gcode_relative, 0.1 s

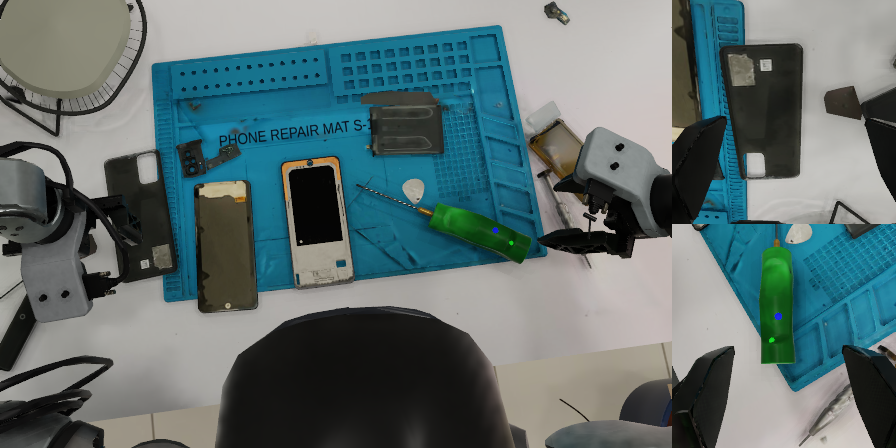R 216 -215 108, 10 61 -79, 85 -46 -25, 59. L 223 268 82, -8 -2 -100, -9 100 -2, 81. Camera 110 20 730, 18 -1 -98, -7 -100 0

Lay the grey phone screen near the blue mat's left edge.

T1 G91 G1 X0.0 Y0.0 Z0.0 A0.0 B0.0 C0.0 S60.0
T2 G91 G1 X0.2 Y2.2 Z0.8 A0.0 B0.0 C0.0 S81.5
